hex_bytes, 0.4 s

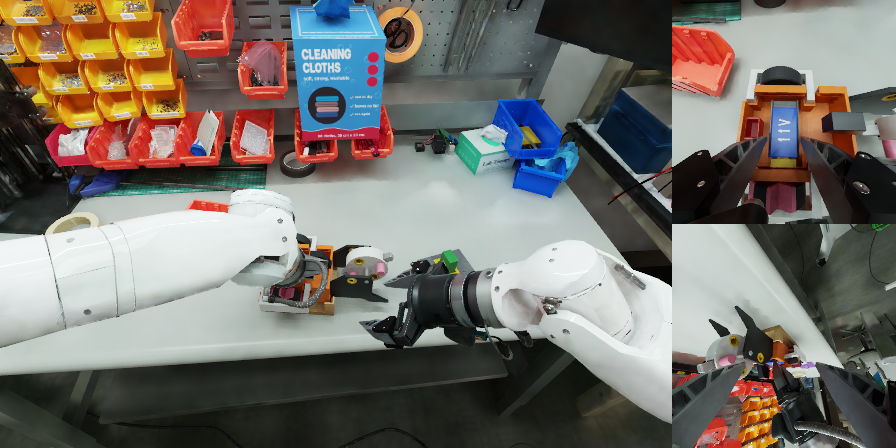R 69 522 324, -62 68 38, -53 -1 -85, 84. L -86 581 419, 3 88 47, 100 0 -7, 39. Camera 658, 0 73 69, 100 0 0

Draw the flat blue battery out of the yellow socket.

8008008008008008000008007FB81F7FC7F47FCFFF
